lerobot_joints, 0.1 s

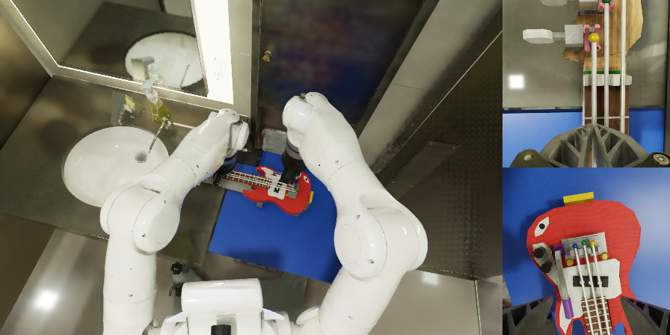R joints -120 79 105 -83 -92 -37 -66, 451 -186 213, 0 0 -100, -90 44 0, 46. L joints -42 -99 64 -67 106 -16 64, 500 31 115, 8 10 -99, 96 -27 5, 2. Camera 40 -39 1083, 44 -2 -90, -2 -100 1
{"right_j1.pos": -119.9, "right_j2.pos": 78.8, "right_j3.pos": 104.8, "right_j4.pos": -82.8, "right_j5.pos": -92.5, "right_j6.pos": -36.7, "right_j7.pos": -65.9, "right_grip.pos": 53, "left_j1.pos": -41.5, "left_j2.pos": -99.0, "left_j3.pos": 64.0, "left_j4.pos": -66.9, "left_j5.pos": 106.5, "left_j6.pos": -16.3, "left_j7.pos": 64.4, "left_grip.pos": 3}

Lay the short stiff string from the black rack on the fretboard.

{"right_j1.pos": -119.9, "right_j2.pos": 78.8, "right_j3.pos": 104.8, "right_j4.pos": -82.8, "right_j5.pos": -92.5, "right_j6.pos": -36.7, "right_j7.pos": -65.9, "right_grip.pos": 54, "left_j1.pos": -41.0, "left_j2.pos": -98.8, "left_j3.pos": 64.1, "left_j4.pos": -67.4, "left_j5.pos": 106.6, "left_j6.pos": -16.2, "left_j7.pos": 63.5, "left_grip.pos": 0}
